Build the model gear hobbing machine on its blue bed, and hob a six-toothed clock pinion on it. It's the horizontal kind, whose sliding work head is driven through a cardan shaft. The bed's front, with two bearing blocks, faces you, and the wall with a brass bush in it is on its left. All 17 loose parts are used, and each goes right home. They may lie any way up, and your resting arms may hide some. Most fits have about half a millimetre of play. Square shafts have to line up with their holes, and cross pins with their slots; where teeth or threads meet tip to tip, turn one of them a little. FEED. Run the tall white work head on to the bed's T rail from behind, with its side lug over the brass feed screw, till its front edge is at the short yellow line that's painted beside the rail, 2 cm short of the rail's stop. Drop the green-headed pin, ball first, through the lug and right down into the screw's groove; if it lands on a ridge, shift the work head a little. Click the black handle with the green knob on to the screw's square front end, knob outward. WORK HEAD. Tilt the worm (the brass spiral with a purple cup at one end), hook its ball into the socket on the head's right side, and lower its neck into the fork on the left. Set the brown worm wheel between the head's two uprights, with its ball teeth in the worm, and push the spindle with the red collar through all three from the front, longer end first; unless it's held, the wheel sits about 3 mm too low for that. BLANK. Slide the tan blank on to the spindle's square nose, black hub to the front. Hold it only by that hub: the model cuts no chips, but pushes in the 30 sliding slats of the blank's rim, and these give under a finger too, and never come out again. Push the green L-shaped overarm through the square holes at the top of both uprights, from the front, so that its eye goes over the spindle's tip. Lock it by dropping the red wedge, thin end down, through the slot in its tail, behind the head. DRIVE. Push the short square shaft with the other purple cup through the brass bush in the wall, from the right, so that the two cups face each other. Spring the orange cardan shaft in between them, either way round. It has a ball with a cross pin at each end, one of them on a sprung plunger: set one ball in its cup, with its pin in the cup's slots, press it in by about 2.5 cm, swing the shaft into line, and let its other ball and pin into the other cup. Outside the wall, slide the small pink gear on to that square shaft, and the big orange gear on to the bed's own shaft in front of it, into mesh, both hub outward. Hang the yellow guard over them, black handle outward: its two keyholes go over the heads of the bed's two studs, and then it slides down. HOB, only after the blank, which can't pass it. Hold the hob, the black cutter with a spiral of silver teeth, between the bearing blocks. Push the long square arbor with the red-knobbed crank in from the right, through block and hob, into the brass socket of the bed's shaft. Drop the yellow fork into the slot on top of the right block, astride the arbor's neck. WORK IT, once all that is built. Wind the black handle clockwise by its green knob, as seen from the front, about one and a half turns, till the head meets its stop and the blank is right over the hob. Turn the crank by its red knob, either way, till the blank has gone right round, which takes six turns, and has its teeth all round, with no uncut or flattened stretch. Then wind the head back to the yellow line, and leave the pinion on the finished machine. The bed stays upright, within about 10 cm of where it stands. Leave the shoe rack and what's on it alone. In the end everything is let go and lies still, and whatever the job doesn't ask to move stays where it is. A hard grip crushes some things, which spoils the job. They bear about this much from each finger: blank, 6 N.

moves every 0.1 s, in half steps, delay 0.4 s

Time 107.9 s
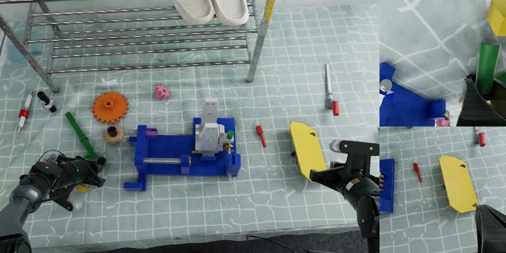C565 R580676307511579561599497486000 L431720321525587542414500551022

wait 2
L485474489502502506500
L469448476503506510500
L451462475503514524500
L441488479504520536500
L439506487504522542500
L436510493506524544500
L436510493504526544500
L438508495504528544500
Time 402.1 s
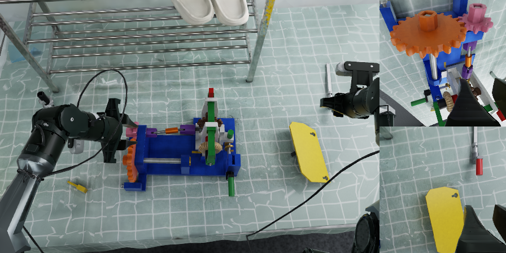C565 R593679346509592537599495487030 L465679329544585527507466594033

R532564548484500505500 L567476526525518489500
R532568544484498507500 L569476524525518489500
R532572542484498507500 L571474524525518489500
R530572538484500507500 L569476522525518489500
R528576532484500507500 L571474520525518487495
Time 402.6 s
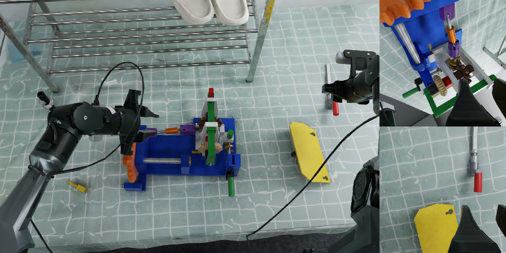C565 R600690359508596528599496487035 L478674333555576533516451586033

R529578528486500507500 L575474520527518487495
R529578526486498507500 L575474518527516489500
R517554515490498505500 L579474516529516490500
R508528502492500504500 L581474514529514488500
R500510496 L577476514529514490500
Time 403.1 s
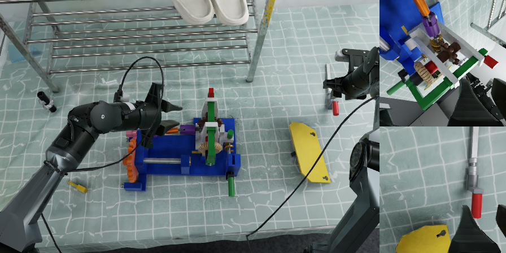C565 R607704368504598519599498487035 L492669336565566537522436574029

R498504496 L580476510529512490500
R498506496 L584476508529510490500
R498508494 L582476506529510490500
R498506496 L584480502528508492500
R498504498 L584484500528506494500
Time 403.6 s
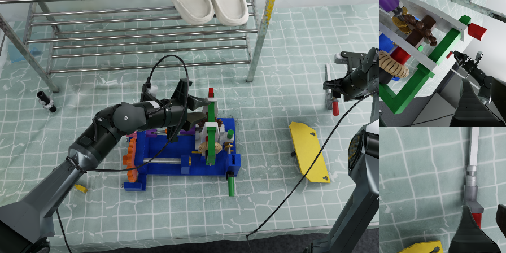C565 R610712372503599516599499487035 L509664338575553540524422558028

L584486498528506494500
L585492492528504495492
L585498488528502497492
L581502486526500499500
L577512482526498501500
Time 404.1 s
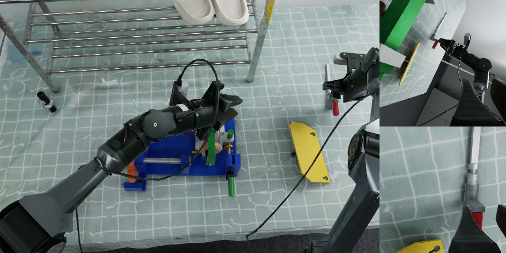C565 R610712371502599514599500487035 L527660337581540543522412541028

L575518478524496505500
L573524476524496507500
L568534470519494511500
L562542465519494513500
L556546463519494517500
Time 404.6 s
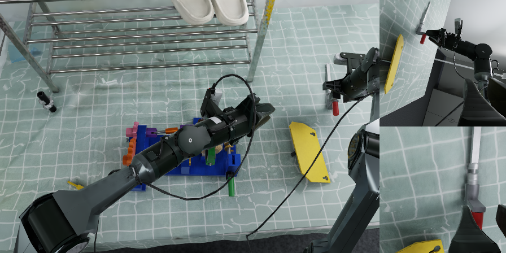C565 R610712371502599514599500487035 L544661333583531547521406525021

L550552463517494519500
L544558460515494519500
L540562460513494519500
R500498500 L534568460513496521500
L530570462515496521500
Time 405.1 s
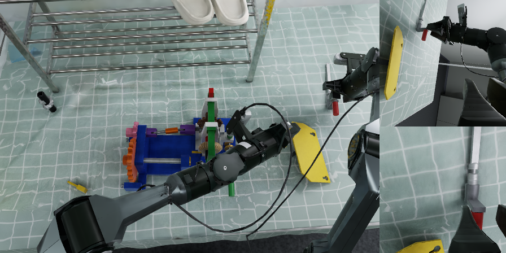C565 R610712371502599514599500487035 L558668324580531552528405513021

R500496500 L526570463515496519500
R500496500502502500500 L519576475509498515500
R500496500 L513580485507498510500
R500496500 L508578492504498506500
R500496498 L502562496504500506500
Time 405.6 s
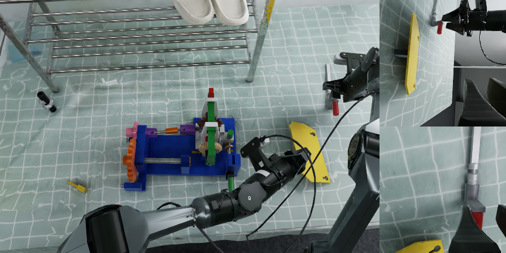C565 R610712371502599514599500487035 L566682315574536557540409507021

R500496496 L500556496504502506500
R500496498 L498552498502502504500
R500496498 L496548498
R500494500 L496546498
R500496500 L496540500
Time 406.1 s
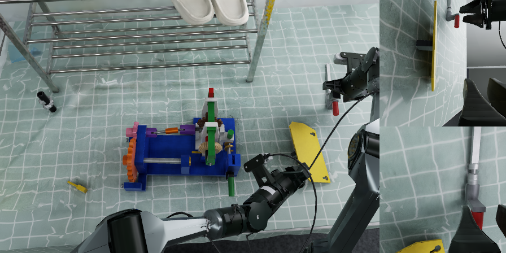C565 R609712371502599514599500487035 L568696311571539558544411505021

L496532502504502504500
L496530502502502504500
L496528502
L496530504
L494530504502500506500
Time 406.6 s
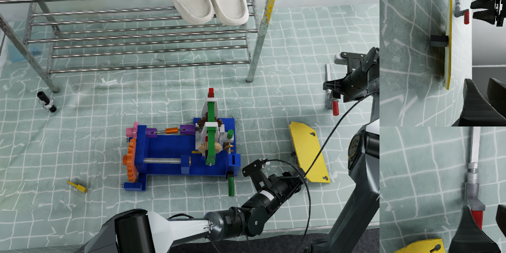C565 R609712371502599514599500487035 L568703310572539557544411506021

L494524506504500506500
L494518506504500504500
L494514508
L494512508
L492512508
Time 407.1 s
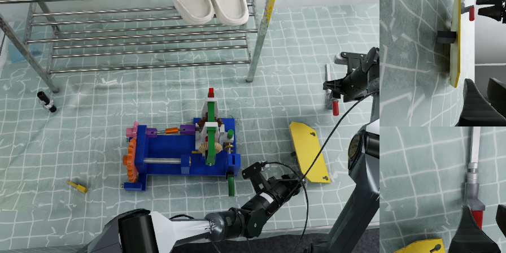C565 R609712371502599514599500487035 L569706310572540556545411506021

L492512508504500504500
L494510508
L498506506
hold
hold
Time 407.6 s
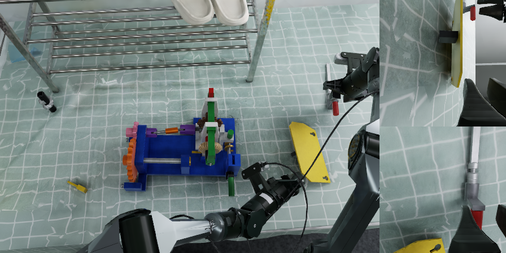C565 R609712371502599514599500487035 L568707310572540556545411506021

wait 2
L516510505500500502494
L532520510498502502494
L539522518
L537520518
L531514514
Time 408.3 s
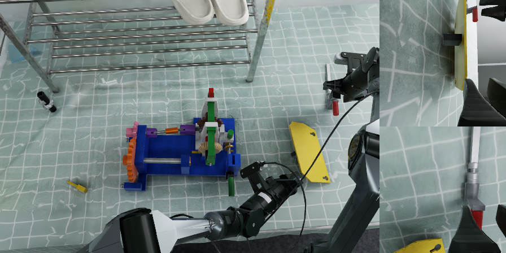C565 R609712371502599514599500487035 L568709311572541556547412504019

L527508511
L524504509
L522504507
L520502507
L520502507
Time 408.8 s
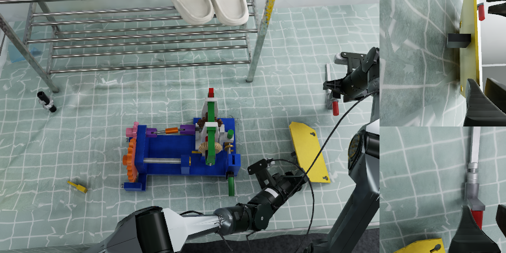C565 R609712371502599514599500487035 L574714314571541557548412504015

L518500505
L512498503500502498500
L506498500
L504496500
L504494500
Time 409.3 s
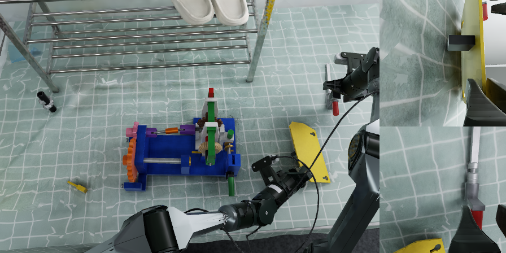C565 R609712371502599514599500487035 L577715317571541557548412504015

L504496498
L504496498
L504496496
L504496496
L504496498
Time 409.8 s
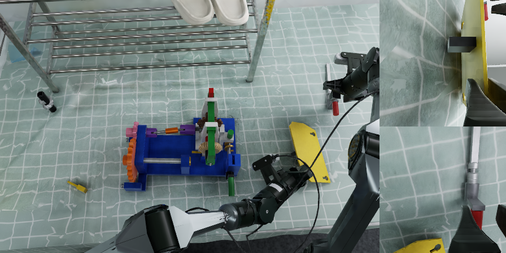C565 R609712371502599514599500487035 L577716318571541557547412504015

L504496498
L502496498
L502496498
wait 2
L500498500500500500485
L500498500500500500485
hold
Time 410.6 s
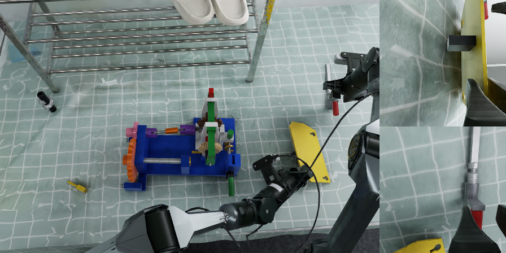C565 R609712371502599514599500487035 L578716317572541556547412504015

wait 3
L502448496502500498497
L506400492502502496497
L508364492507502490497
L512338495511502483497
L508334496513502481497
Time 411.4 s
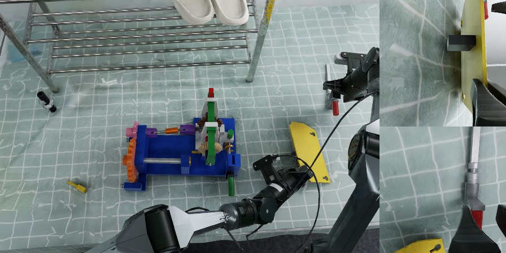C565 R609712371502599514599500487035 L578715317572541556547412504004

L504340496515502483497
L494348504515502483497
L485350509515504483497
L475354517521508485497
L467356524525510489497
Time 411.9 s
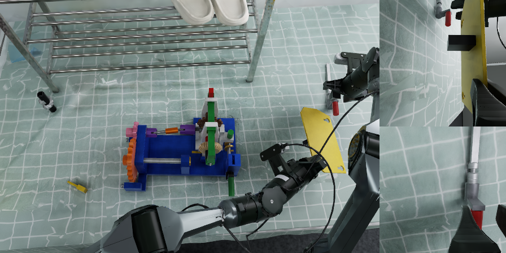C565 R609712371502599514599500487035 L579692318575534557542409500004

L457360524525514489497
L446366527526514491497
L437376523528516495497
L429386520530516500497
L415400516532518508497
